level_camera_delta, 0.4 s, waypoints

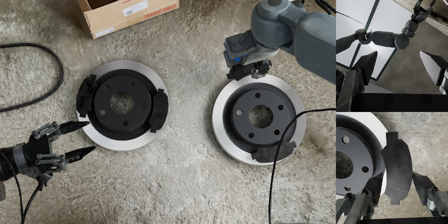R 210 1234 389, 0 100 0, -32 0 95, 47. L -161 1006 173, 95 -1 32, -27 50 82, 67. Camera 1331, 0 98 22, 100 0 0

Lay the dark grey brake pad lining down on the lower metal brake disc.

R501545492499500501455 L500500500500500500501
